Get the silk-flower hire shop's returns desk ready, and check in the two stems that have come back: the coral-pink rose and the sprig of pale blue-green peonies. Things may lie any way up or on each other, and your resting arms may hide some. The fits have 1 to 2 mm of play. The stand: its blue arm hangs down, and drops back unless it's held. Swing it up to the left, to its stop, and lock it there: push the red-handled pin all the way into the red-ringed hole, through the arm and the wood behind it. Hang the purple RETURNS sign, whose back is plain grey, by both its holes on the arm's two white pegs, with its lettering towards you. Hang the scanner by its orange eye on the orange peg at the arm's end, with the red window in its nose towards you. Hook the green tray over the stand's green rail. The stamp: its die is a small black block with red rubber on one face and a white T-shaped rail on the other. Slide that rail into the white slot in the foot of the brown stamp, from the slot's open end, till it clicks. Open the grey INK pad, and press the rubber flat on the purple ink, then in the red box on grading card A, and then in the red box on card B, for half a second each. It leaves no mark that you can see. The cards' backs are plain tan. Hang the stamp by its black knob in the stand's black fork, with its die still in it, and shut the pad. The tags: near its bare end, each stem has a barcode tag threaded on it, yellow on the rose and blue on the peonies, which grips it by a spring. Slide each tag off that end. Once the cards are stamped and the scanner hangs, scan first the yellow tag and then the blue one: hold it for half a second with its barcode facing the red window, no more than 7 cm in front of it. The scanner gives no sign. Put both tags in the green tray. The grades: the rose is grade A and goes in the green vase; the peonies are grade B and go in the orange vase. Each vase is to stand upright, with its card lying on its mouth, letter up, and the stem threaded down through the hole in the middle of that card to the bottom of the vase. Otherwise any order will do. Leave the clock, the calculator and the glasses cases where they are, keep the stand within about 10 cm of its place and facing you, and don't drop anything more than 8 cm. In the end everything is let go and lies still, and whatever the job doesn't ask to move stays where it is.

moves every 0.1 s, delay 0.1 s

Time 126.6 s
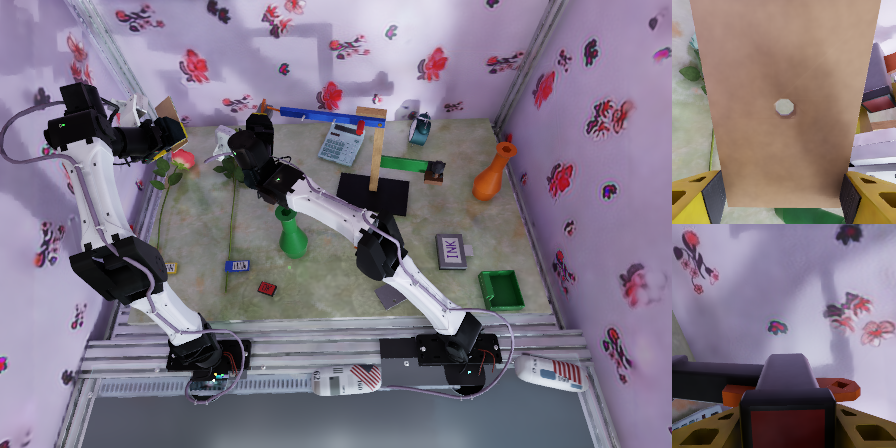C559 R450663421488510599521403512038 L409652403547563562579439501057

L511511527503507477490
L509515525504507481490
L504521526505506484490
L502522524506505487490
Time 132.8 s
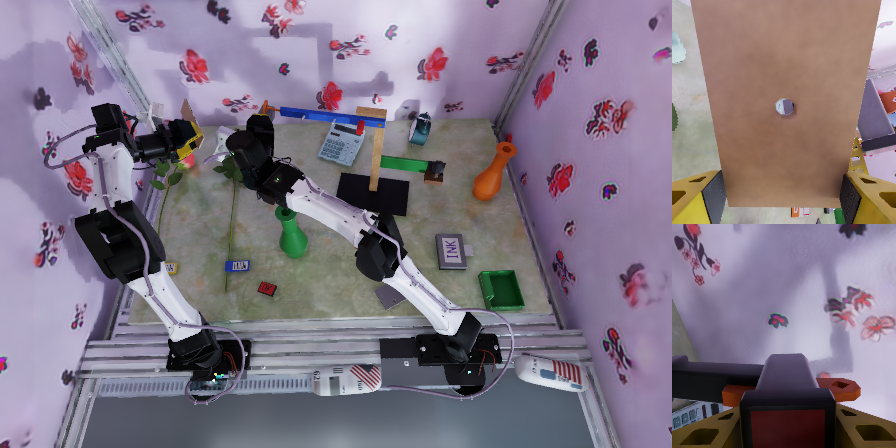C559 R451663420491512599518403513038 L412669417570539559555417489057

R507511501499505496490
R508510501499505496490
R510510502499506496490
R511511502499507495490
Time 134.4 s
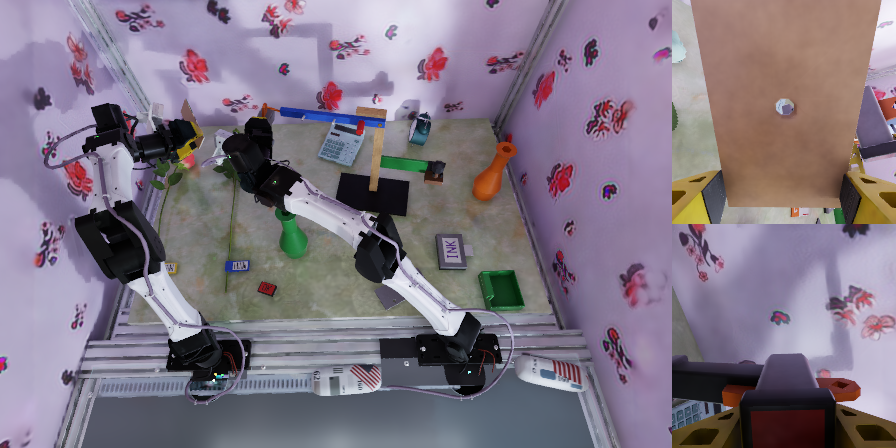C559 R451663418492512599517402514038 L412669417570539559555417489057

R499503506499497500490
R499503507499496500490
R500503507499497500490
R501503507
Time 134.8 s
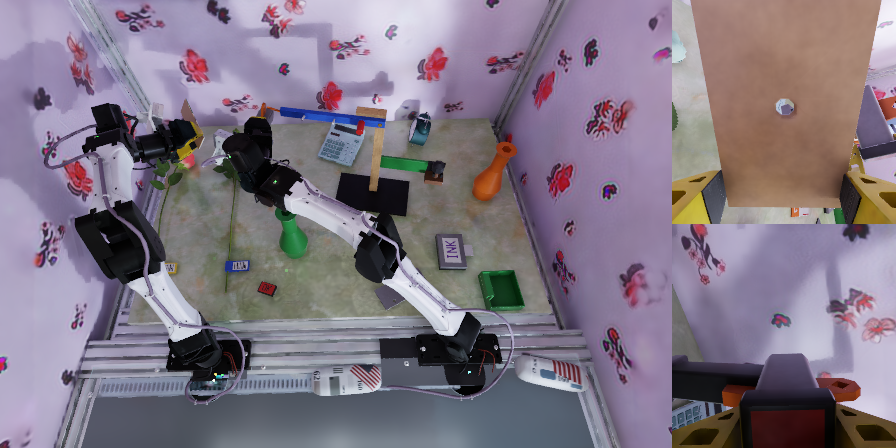C559 R450663418491513599517402514038 L412669417570539559555417489057

R501503506
R501503505
R500503505
R501502504
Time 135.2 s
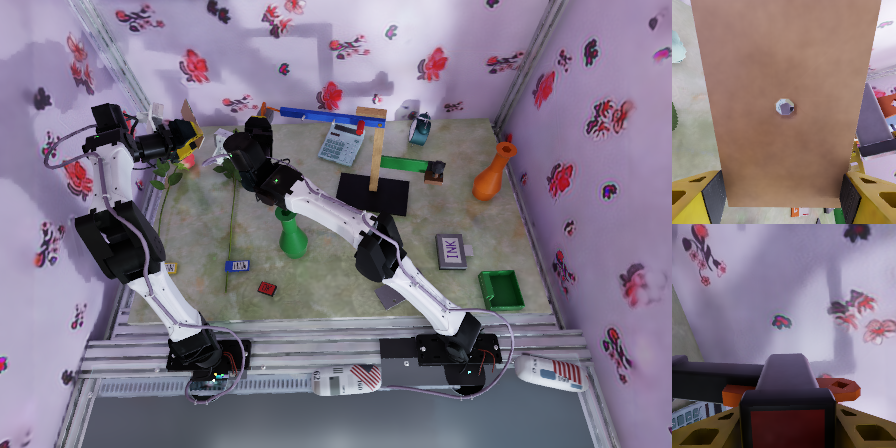C559 R451664419490513599517403515038 L412669417570539559555417489057

R501502503
R500502501
R499502500
hold
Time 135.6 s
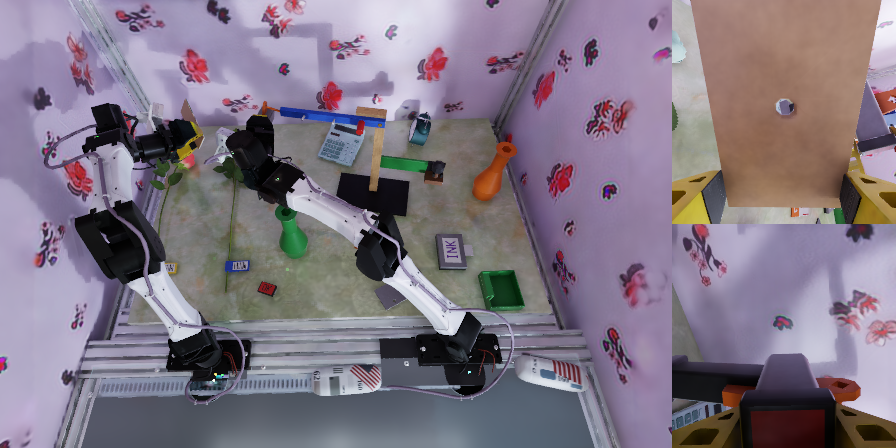C559 R451664420489514598517403515038 L412669417570539559555417489057

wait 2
R500499499
R501498498501502500490
R501498498
R501498499
R502498500
R503498500
R502498499
R503498500
R503498500
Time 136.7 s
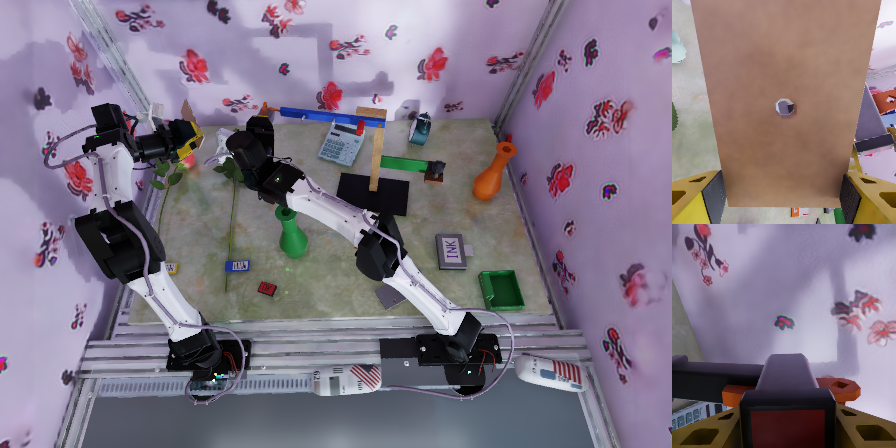C559 R451664420490514599517403515038 L412669417570539559555417489057

R502498501
hold
hold
hold
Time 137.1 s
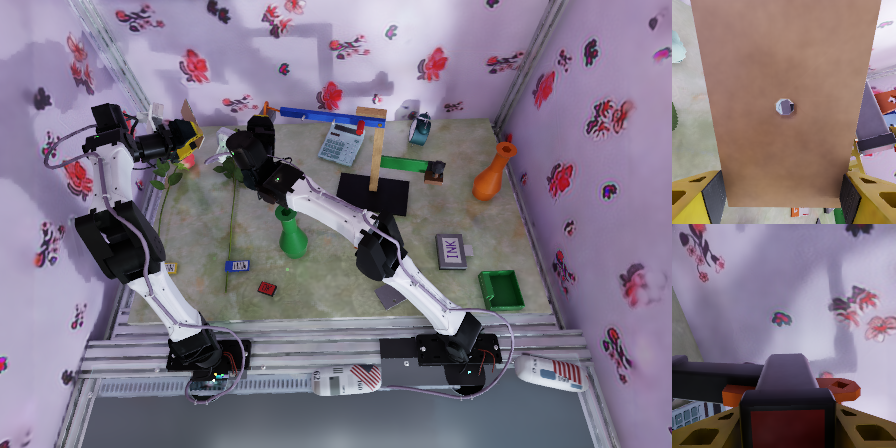C559 R452664420491513599517403514038 L412669417570539559555417489057

hold
R499500499
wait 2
R500501499499500499490
R501501499
R502501499499501499490
R502501499
R503502498499502498490
R504502498499502498490
R505502498499503498490
R504503499499503498490
R504502499499502498490
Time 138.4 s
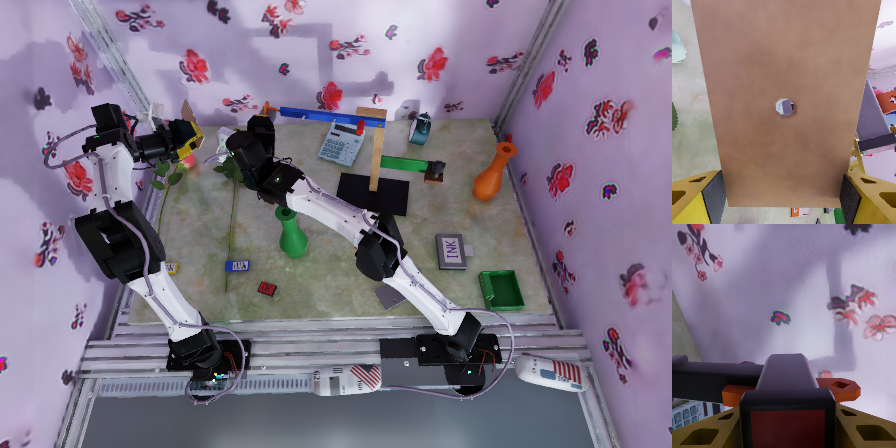C559 R452664420492513599517402514038 L412669417570539559555417489057

R504502499499502498490
R503503499499502498490
R503503499
R503503499
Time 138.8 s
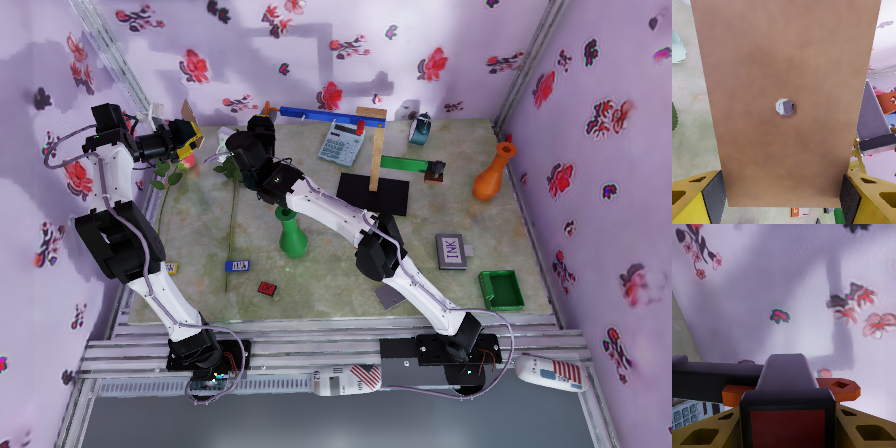C559 R453664420493513599517402514038 L412669417570539559555417489057

R501502499
R500501499
hold
hold
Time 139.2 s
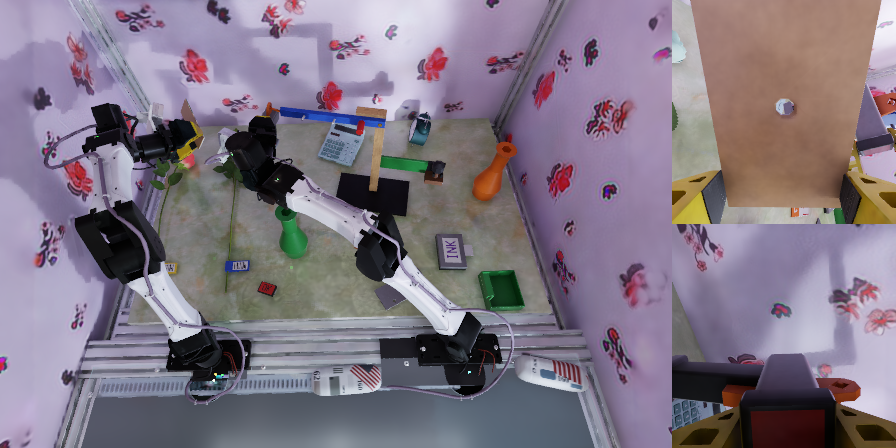C559 R453665420495514599515402514038 L412669417570539559555417489057

R499499500
R498499500
hold
hold
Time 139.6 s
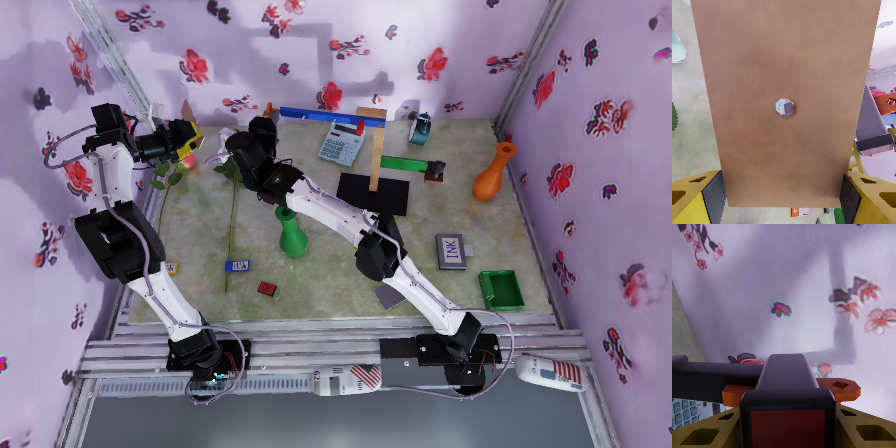C559 R454664420495514599515402514038 L412669417570539559555417489057

hold
R498502500
R498502500
R498502500
R498502500
R498502500
R498502500
R498502500
R498502500
R498501500
R499502500
R501503500500500499490
R503504500499502498490
R505505499499503497490
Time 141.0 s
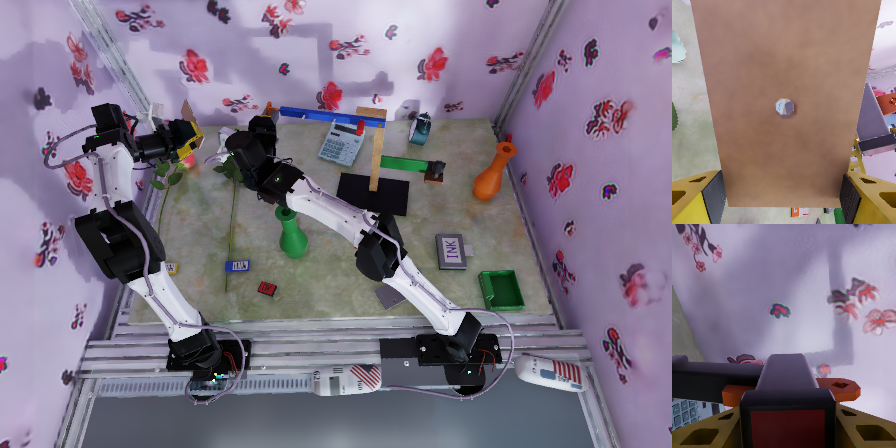C559 R453664420495514599515402514038 L412669417570539559555417489057

R508504499499504496490
R509505499499505496490
R511506499499506495490
R513506499499507494490
R514507498498508494490
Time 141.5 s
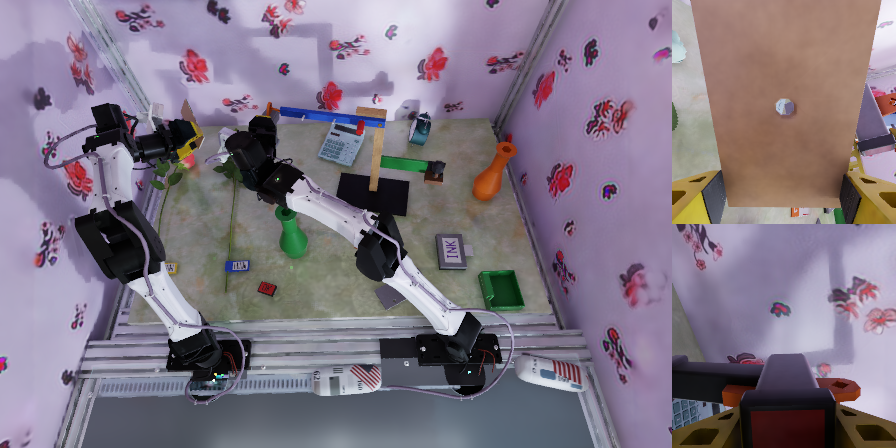C559 R454664420496513599515402514038 L412669417570539559555417489057

R512507498498507494490
R511506499498506495490
R509503499499505496490
R507503499500504497490
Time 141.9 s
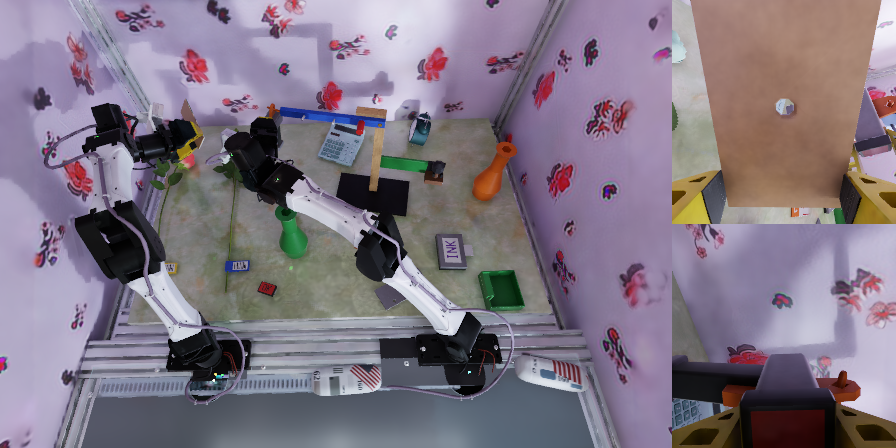C559 R455665420499515599513402515038 L412669417570539559555417489057

R507503499500504497490
R506504500500503497490
R504504500499502497490
R503503500
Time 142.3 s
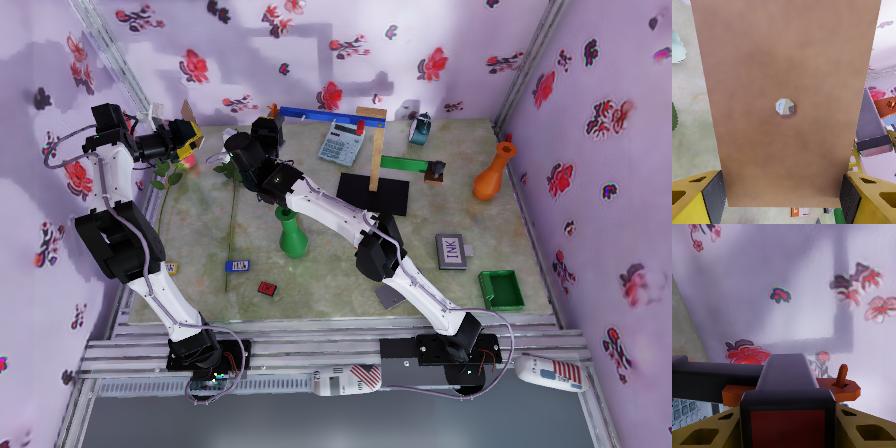C559 R456666420502515599512402514038 L412669417570539559555417489057

R502501500
hold
hold
hold
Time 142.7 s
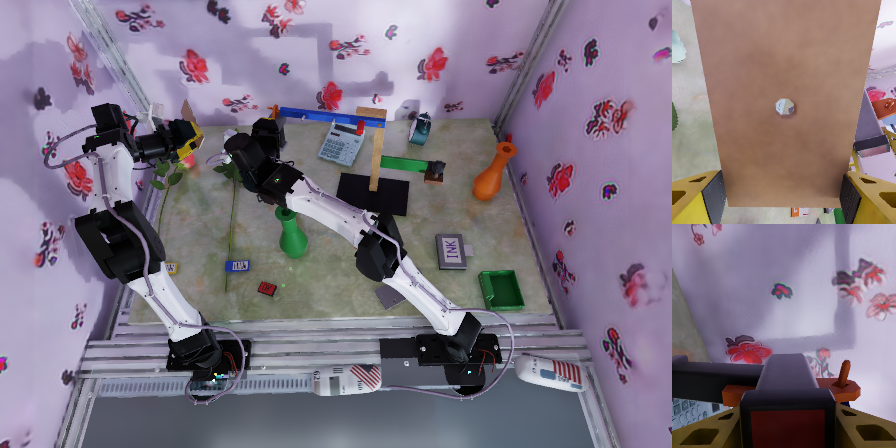C559 R457666419503515599511402514038 L412669417570539559555417489057

R500500500500500499526
R500500500500500499526
R500500500500500499518
hold
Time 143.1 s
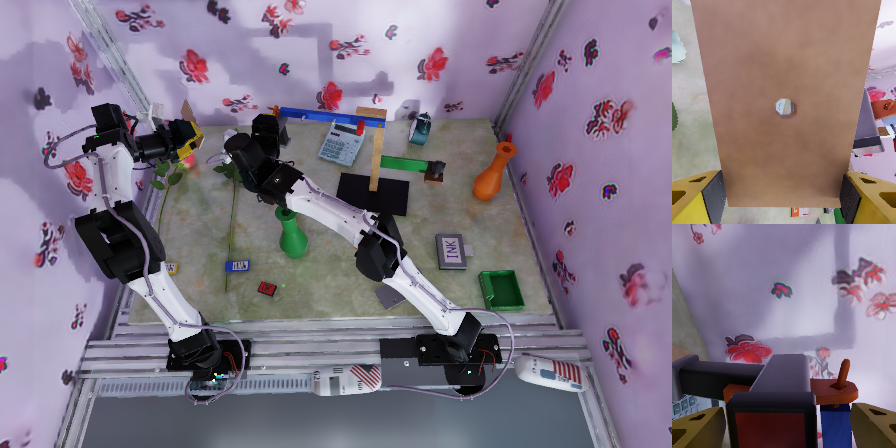C559 R457666419503515599511402514063 L412669417570539559555417489057

hold
hold
hold
hold
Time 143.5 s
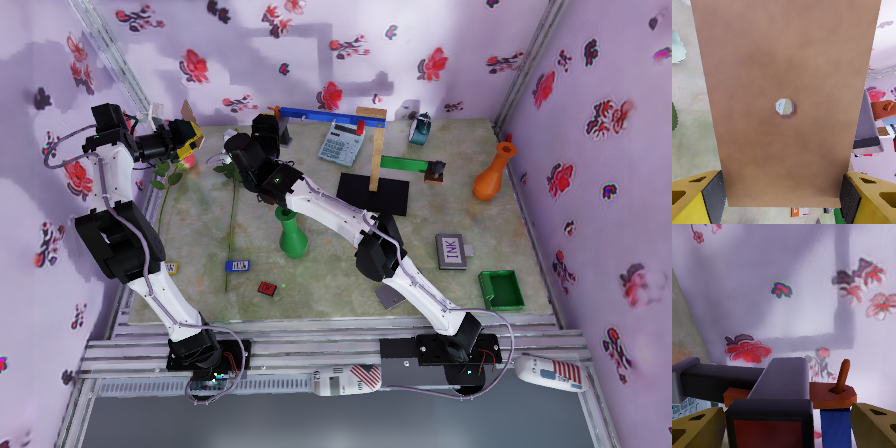C559 R457666419503515599510402514063 L412669417570539559555417489057

hold
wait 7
R500500497
R499500493
R499498484
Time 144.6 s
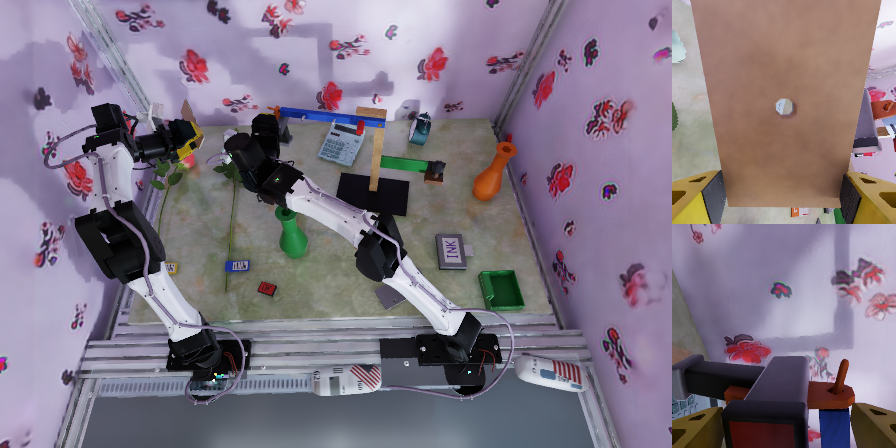C559 R457666419503515599510402515063 L412669417570539559555417489057

R499495475
R501483468500500505500
R504470465501500510500
R508467469498499515518
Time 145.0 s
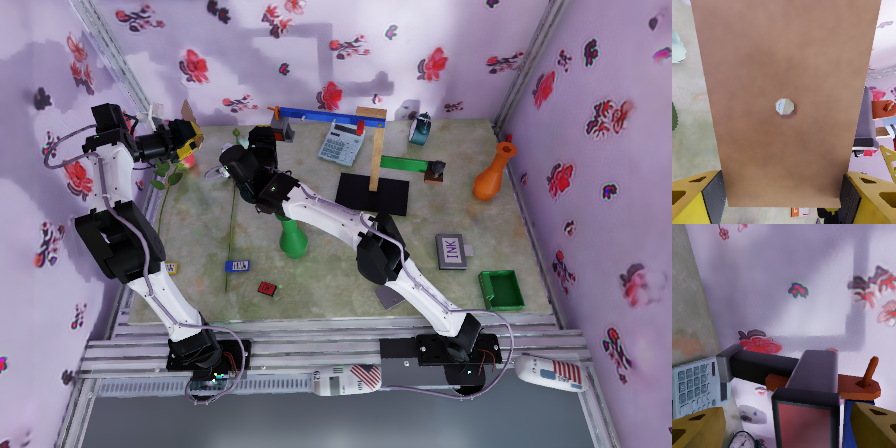C559 R455669412501518598506402518063 L412669417570539559555417489057

R513472474493499517518
R516480480489498520509
R515488482485496521500
R513489482483494523500
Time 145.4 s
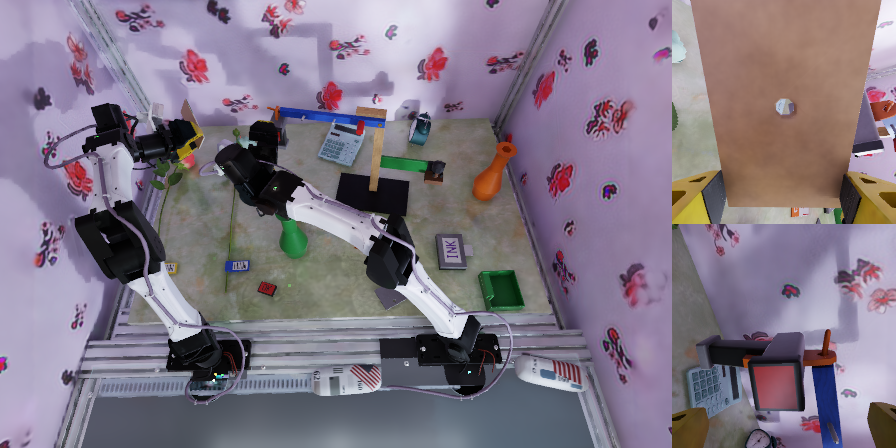C559 R457662405497524597521405524080 L412669417570539559555417489057

R513486482482494524500
R513483481482494526500
R514482482482494526500
R516484483481494526500 L503499496
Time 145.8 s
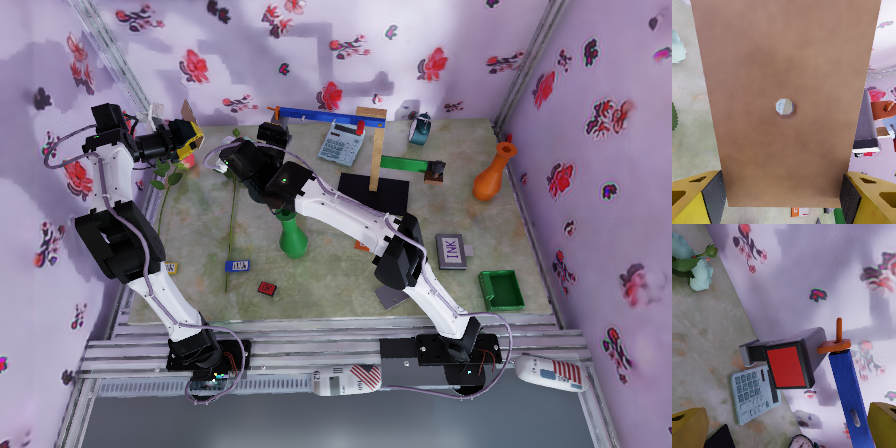C559 R458659399484537591537416540080 L412669417570539559555417489057

R516490483480494526500 L505498493501500499490
R514500482479494524500 L511495484502501498490
R511506481479493524500 L517492475504502497490
R509507480479493524500 L522481468507503496490
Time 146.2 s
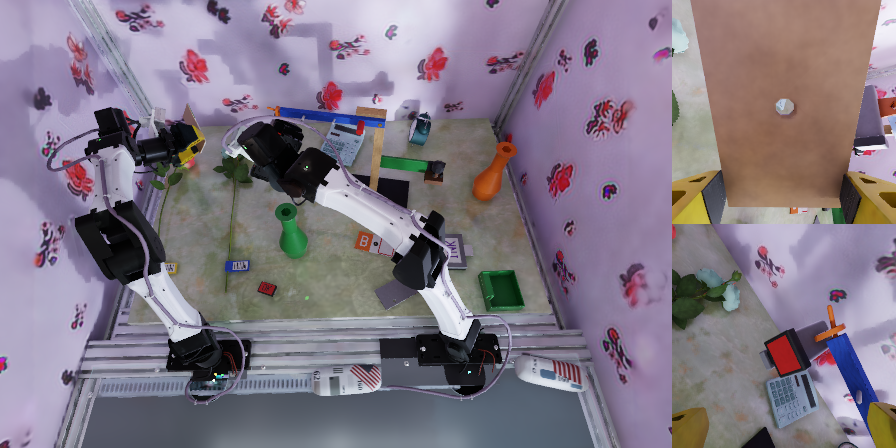C559 R463655395470547583551434555080 L413673414571541558553416493057

R508504480479493525500 L525472466511504495490
R506496481481493528500 L526470466512504495490
R505492481481493529500 L527473466511505494490
R504490481482493530500 L528475467510505494490
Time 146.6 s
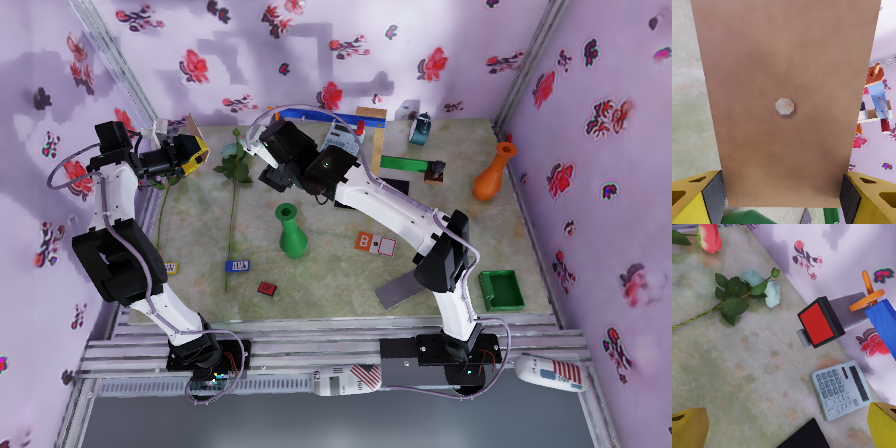C559 R467659389457556571558457569080 L419669403573535559550414488057

R503488481482493530500 L530477467510506493490
R502488481482493530500 L530478466510506493490
R502488480483492530500 L529477465510506493490
R501487480483492530500 L528477465510506494490
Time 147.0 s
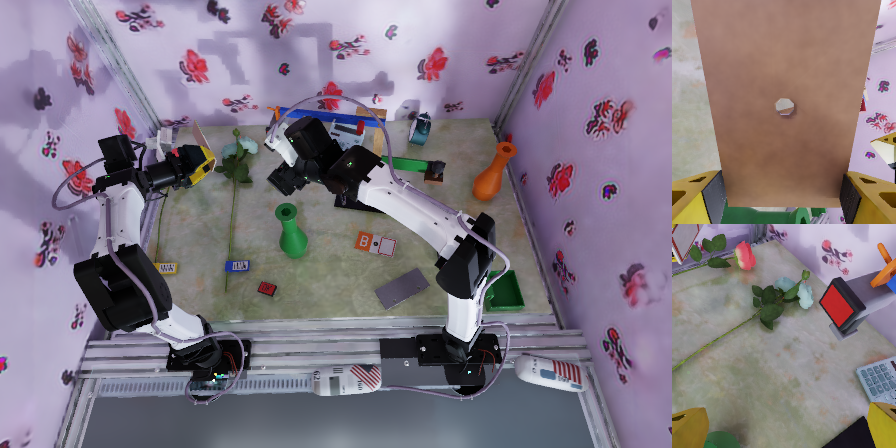C559 R471659385442556559562483576080 L426665394576527559545412483057

R502486479483492530500 L529477465510506494490
R501483480483492531500 L530480466510506494490
R502483479483491531500 L531482467509506494490
R503483479483491531500 L532485470509506494490
